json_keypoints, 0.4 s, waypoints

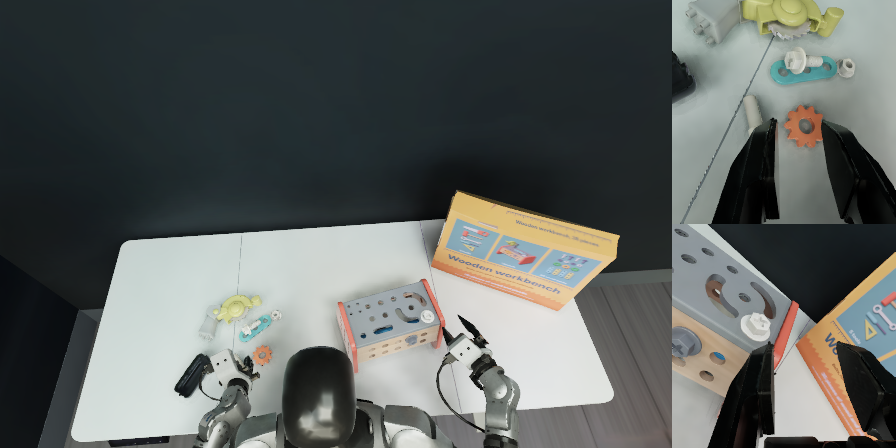R 224 -292 211, 91 32 -27, 42 -73 54, 42. L 199 225 99, 76 9 -65, 33 -91 26, 27. Camera -96 -23 1140, 56 -1 -83, -5 -100 -2
{"right": {"points": [114.8, -330.8, 243.3, 210.8, -269.6, 194.5, 236.6, -314.4, 227.8]}, "left": {"points": [108.7, 213.4, 176.8, 207.3, 203.5, 105.2, 191.6, 246.2, 93.1]}}

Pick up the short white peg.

{"right": {"points": [114.6, -331.0, 243.1, 210.4, -269.4, 194.0, 236.7, -315.0, 227.9]}, "left": {"points": [118.4, 214.7, 160.9, 209.2, 223.4, 79.3, 189.8, 266.9, 76.3]}}
